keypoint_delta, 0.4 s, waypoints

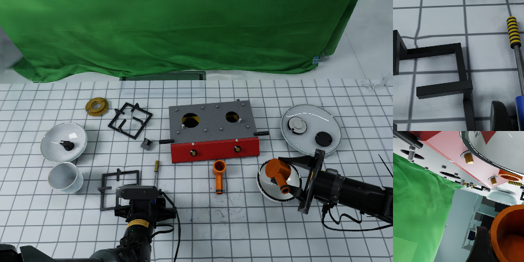R 200 569 209, -81 38 45, -37 28 -89, 48. L -117 663 180, 2 66 75, 100 1 -4, 33. Camera 676, 0 87 49, 100 0 0

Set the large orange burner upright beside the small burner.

R500500500484512461516488539 L501462472506498501497499502
